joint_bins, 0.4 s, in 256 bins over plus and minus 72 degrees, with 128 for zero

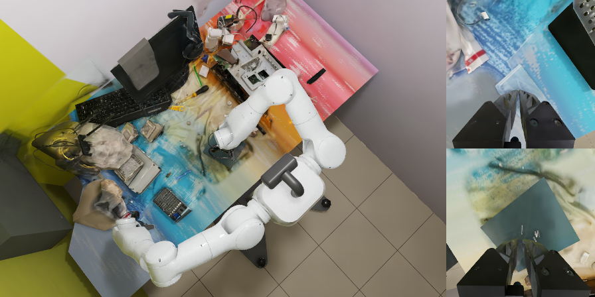R joints -157 83 136 -109 127 42 -16, 294 0 64, -1 0 -100, 94 -35 -1, 10. L joints 131 24 -76 -79 -67 21 -36, 281 562 23, 0 0 -100, -57 -82 0, 1. Camera 87 207 1494, 15 -13 -98, -66 -75 -1

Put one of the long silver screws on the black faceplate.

128 128 128 128 128 128 128 32 131 127 126 129 128 128 128 1
